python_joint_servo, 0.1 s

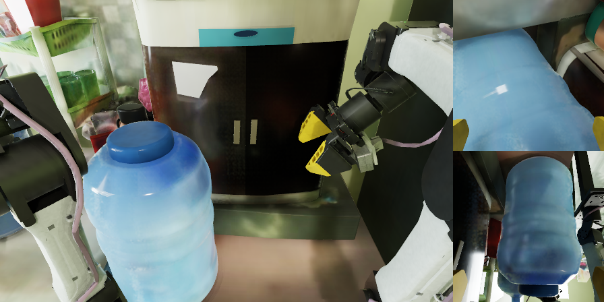R joints -2 80 85 -93 -44 89, 223 -123 364, 5 69 -73, -100 3 -4, 94. L joints 53 84 77 -89 32 -33, 201 353 292, 36 -40 -84, 93 4 37, 94. Camera -243 -1 645, 85 6 -52, 5 -100 -3
right.servo_j([-0.037, 1.394, 1.485, -1.626, -0.760, 1.559])
right.gripper.move(0.094)
left.servo_j([0.923, 1.470, 1.340, -1.557, 0.550, -0.577])
left.gripper.move(0.094)

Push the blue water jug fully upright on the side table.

right.servo_j([-0.035, 1.399, 1.499, -1.657, -0.776, 1.547])
left.servo_j([0.945, 1.502, 1.399, -1.579, 0.531, -0.523])
